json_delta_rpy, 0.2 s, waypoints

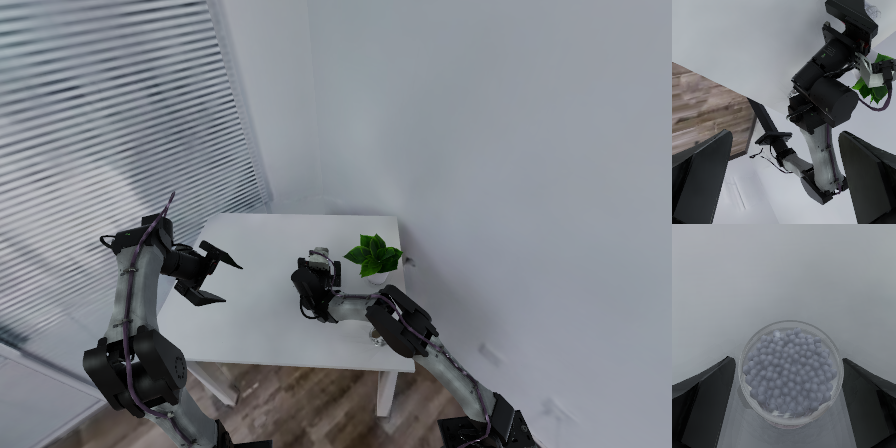R 511 47 36, 96 -23 -17, -23 -97 1, 86. L 346 292 234, 26 -45 -85, 70 -52 49, 86. Camera -100 33 867, 70 -4 -71, -9 -100 -3

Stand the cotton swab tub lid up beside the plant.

{"right": {"position": {"x": -25.5, "y": 5.0, "z": 23.7}, "rotation": {"roll": -0.4, "pitch": 0.2, "yaw": -0.2}, "grip": 1.00}, "left": {"rotation": {"roll": 0.0, "pitch": -0.1, "yaw": 0.2}, "grip": 1.00}}
